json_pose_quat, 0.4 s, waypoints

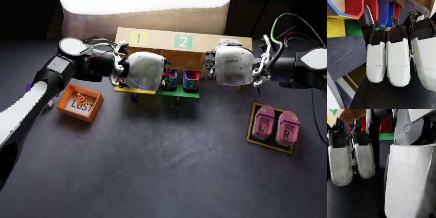R 576 -120 130, 25 -1 -97, -4 -100 0, 28, tips 40 98 68, 43 45 73, 22 73 5, 37 71 -9, 48 71 -25. L 556 100 87, -7 -2 -100, -11 -99 3, 44, tips 44 -107 72, 44 -37 75, 22 -72 11, 34 -72 -3, 47 -70 -18. Camera 173 51 726, 40 1 -92, 2 -100 0
{"right": {"position": [0.576, -0.120, 0.130], "rotation": [0.001, 0.992, -0.020, 0.126], "gripper": 0.028, "thumb": [0.040, 0.098, 0.068], "index": [0.043, 0.045, 0.073], "middle": [0.022, 0.073, 0.005], "ring": [0.037, 0.071, -0.009], "little": [0.048, 0.071, -0.025]}, "left": {"position": [0.556, 0.100, 0.087], "rotation": [0.012, 0.998, -0.058, -0.035], "gripper": 0.044, "thumb": [0.044, -0.107, 0.072], "index": [0.044, -0.037, 0.075], "middle": [0.022, -0.072, 0.011], "ring": [0.034, -0.072, -0.003], "little": [0.047, -0.070, -0.018]}}

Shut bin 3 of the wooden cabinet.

{"right": {"position": [0.578, -0.120, 0.132], "rotation": [0.006, 0.991, -0.021, 0.129], "gripper": 0.044, "thumb": [0.039, 0.102, 0.069], "index": [0.043, 0.042, 0.074]}, "left": {"position": [0.557, 0.100, 0.088], "rotation": [0.007, 0.998, -0.056, -0.035], "gripper": 0.050, "thumb": [0.044, -0.106, 0.072]}}
